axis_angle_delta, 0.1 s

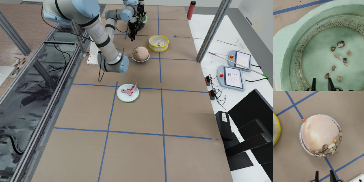R 322 8 211, 0 0 -100, -51 -86 0, 27. L 370 608 98, 0 1 -100, -96 27 0, 28. Camera 422 -1139 995, -3 58 -82, 100 6 0

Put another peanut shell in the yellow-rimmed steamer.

right position: 0.0 0.0 0.0; gripper: 2.8
left position: -4.4 5.0 -4.7; rotation: -0.91 -0.42 0.00 0.5
